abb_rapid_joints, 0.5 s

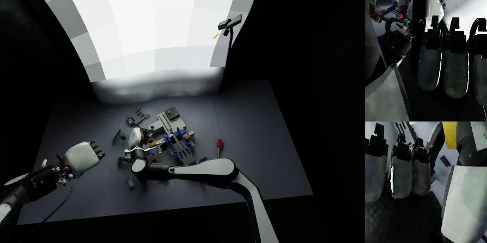R joints -20 -125 94 -83 -58 -16, 476 108 65, -3 1 -100, -90 -44 2, 16, tips 51 94 64, 57 55 70, 21 75 0, 32 74 -16, 44 72 -32. L joints 72 -21 60 34 -62 41, 376 336 195, -11 -15 -98, 62 -78 5, 52, tips 36 -112 69, 39 -38 77, 15 -76 5, 30 -74 -7, 46 -73 -20. Camera 135 9 953, 45 -5 -89, -11 -99 0
T_ROB_R: MoveAbsJ [-19.7,-125.2,93.6,-83.4,-57.9,-15.8], vmax, fine, tool0;
T_ROB_R: g_MoveTo 16.2;
T_ROB_R: Set_thumb [51.2,94.0,63.7];
T_ROB_R: Set_index [56.5,54.6,69.5];
T_ROB_R: Set_middle [20.9,75.2,0.1];
T_ROB_R: Set_ring [32.0,74.0,-15.8];
T_ROB_R: Set_little [43.9,72.3,-32.3];
T_ROB_L: MoveAbsJ [71.8,-20.9,59.9,33.8,-61.6,41.0], vmax, fine, tool0;
T_ROB_L: g_MoveTo 51.6;
T_ROB_L: Set_thumb [36.1,-112.1,69.0];
T_ROB_L: Set_index [39.4,-38.2,77.2];
T_ROB_L: Set_middle [15.5,-75.6,4.7];
T_ROB_L: Set_ring [30.5,-74.4,-7.1];
T_ROB_L: Set_little [45.8,-72.9,-19.7];

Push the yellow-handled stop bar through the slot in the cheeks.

T_ROB_R: MoveAbsJ [-19.7,-126.1,94.9,-82.8,-58.6,-16.2], vmax, fine, tool0;
T_ROB_R: g_MoveTo 9.5;
T_ROB_R: Set_thumb [51.5,93.9,63.4];
T_ROB_R: Set_index [56.5,54.7,69.5];
T_ROB_L: g_MoveTo 56.6;
T_ROB_L: Set_thumb [36.2,-111.3,69.0];
T_ROB_L: Set_index [39.4,-38.4,77.1];
T_ROB_L: Set_middle [15.5,-75.6,4.8];
